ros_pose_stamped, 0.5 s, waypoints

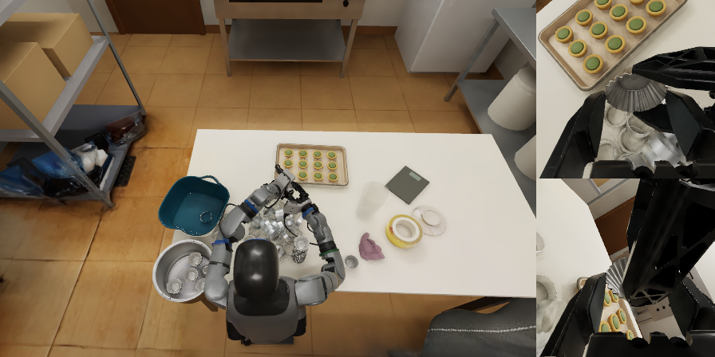R 409 -110 153, 84 54 2, 23 -39 89, 51. L 412 -101 158, 58 -50 -65, -74 -66 -15, 51. Camera -193 -20 1123, 56 -1 -83, -3 -100 -1
right_pose: {position: {x: 0.4088, y: -0.1100, z: 0.1534}, orientation: {x: 0.470, y: 0.520, z: 0.688, w: 0.187}}
right_gripper: {position: 0.0508}
left_pose: {position: {x: 0.4121, y: -0.1009, z: 0.1582}, orientation: {x: 0.814, y: -0.400, z: 0.407, w: 0.105}}
left_gripper: {position: 0.0514}

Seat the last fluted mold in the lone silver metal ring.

right_pose: {position: {x: 0.4089, y: -0.1091, z: 0.1543}, orientation: {x: 0.468, y: 0.520, z: 0.689, w: 0.188}}
right_gripper: {position: 0.0399}
left_pose: {position: {x: 0.4118, y: -0.1018, z: 0.1583}, orientation: {x: 0.814, y: -0.400, z: 0.407, w: 0.105}}
left_gripper: {position: 0.0664}
